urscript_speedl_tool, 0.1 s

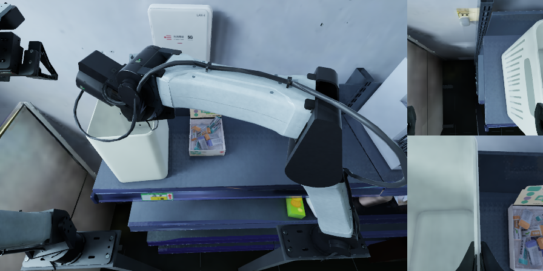R -116 359 371, -6 70 71, 100 -1 9, 4. L -362 253 349, 0 88 48, 100 -2 3, 98. Camera 564, 1 79 61, 100 -1 0

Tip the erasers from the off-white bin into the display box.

speedl(in_tool([0.000, 0.000, 0.000, 0.00, 0.00, 0.00]), a=5) # right
rq_move(255) # right
speedl(in_tool([0.000, 0.000, 0.000, 0.00, 0.00, 0.00]), a=5) # left
rq_move(0) # left
